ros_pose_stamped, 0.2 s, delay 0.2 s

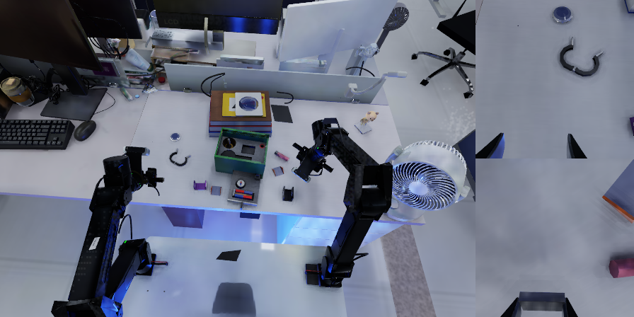R 394 -249 48, 16 12 -98, 52 83 19, 28. L 262 321 158, 70 -1 -71, -1 -100 0, 42. Camera -137 9 932, 52 1 -85, 5 -100 2
right_pose: {position: {x: 0.3939, y: -0.2488, z: 0.0481}, orientation: {x: 0.279, y: 0.955, z: 0.083, w: 0.060}}
right_gripper: {position: 0.0276}
left_pose: {position: {x: 0.2618, y: 0.3206, z: 0.1577}, orientation: {x: 0.926, y: -0.005, z: 0.378, w: 0.001}}
left_gripper: {position: 0.0418}

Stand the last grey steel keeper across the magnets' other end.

right_pose: {position: {x: 0.3719, y: -0.2102, z: 0.0627}, orientation: {x: 0.372, y: 0.913, z: 0.166, w: -0.018}}
right_gripper: {position: 0.0167}
left_pose: {position: {x: 0.2616, y: 0.3205, z: 0.1574}, orientation: {x: 0.926, y: -0.005, z: 0.378, w: 0.001}}
left_gripper: {position: 0.0409}
